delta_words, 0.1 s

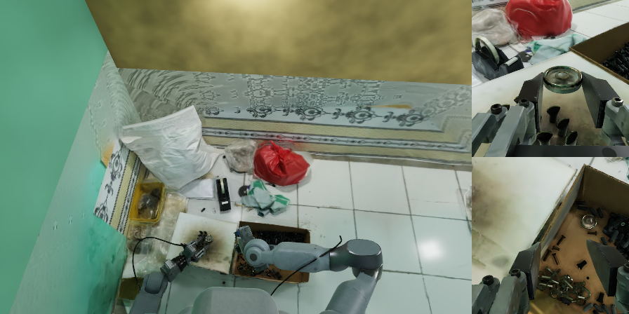R 23 1367 329, -16 93 34, 91 0 40, 45. L -133 1390 349, 69 25 68, 70 0 -71, 35. Camera 1568, 0 87 49, 100 0 0

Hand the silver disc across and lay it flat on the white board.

R right 16 down 10 away 9 cw 2 open 1 L left 29 down 1 away 9 tipnear 1 ccw 2 tipleft 1 close 35
